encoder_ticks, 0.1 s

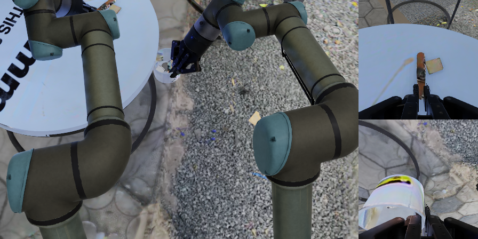R joints 92 -53 74 -93 -53 -114, 641 68 441, -27 59 -76, -93 -37 4, 7. L joints 90 -50 62 -125 -115 230, 841 273 534, 35 -43 -84, -81 -59 -3, 10. Camera 2 173 1655, 37 -7 -93, -19 -98 0
3094,1448,2886,986,1445,749,7,3071,1476,2753,627,737,4663,10

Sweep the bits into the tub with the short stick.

3094,1448,2886,986,1445,749,0,3062,1450,2798,606,740,4654,0
